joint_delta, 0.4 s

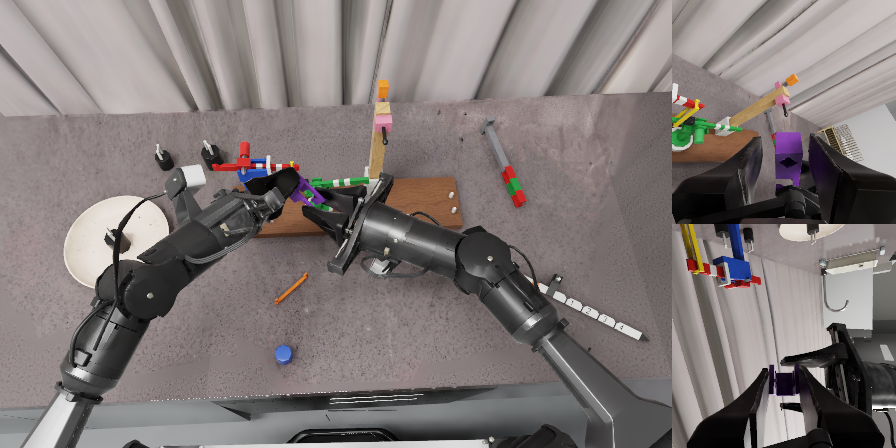R joints 33 79 -69 87 31 95, 313 28 293, 47 87 -13, -87 48 10, 24. L joints -23 69 -74 -36 29 -19, 328 69 319, 72 -64 -27, -21 -57 79, 40. Camera 2 9 852, 45 -1 -89, -3 -100 0

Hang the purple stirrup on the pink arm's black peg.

R500500500500500500476 L495497501510489494499
